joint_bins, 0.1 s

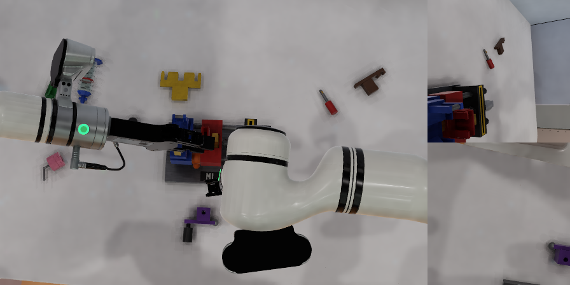R joints 75 104 -140 -84 -118 -83 76, 299 -16 111, 13 3 -99, -16 99 1, 38. L joints -37 -94 116 48 54 72 199, 346 36 172, -1 -90 -43, -6 -43 90, 26. Camera 158 9 917, 25 1 -97, 4 -100 0

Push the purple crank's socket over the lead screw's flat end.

134 138 129 139 126 128 136 162 128 128 128 128 128 128 128 105
